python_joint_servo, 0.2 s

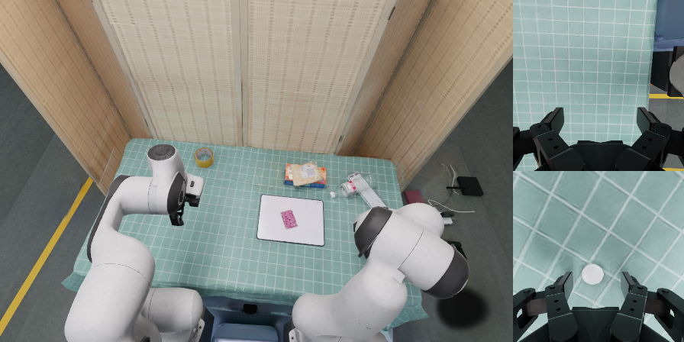R joints -22 14 -13 -150 12 163 59, 339 -512 32, 0 0 -100, -50 87 0, 56. L joints 7 -41 -6 -155 -3 111 49, 317 256 298, -5 1 -100, -100 0 5, 85. Camera -82 -18 1208, 55 3 -84, 10 -100 2
right.servo_j([-0.391, 0.240, -0.223, -2.620, 0.202, 2.852, 1.027])
right.gripper.move(0.056)
left.servo_j([0.123, -0.712, -0.096, -2.703, -0.057, 1.945, 0.855])
left.gripper.move(0.085)

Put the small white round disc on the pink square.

right.servo_j([-0.407, 0.307, -0.204, -2.575, 0.226, 2.866, 1.010])
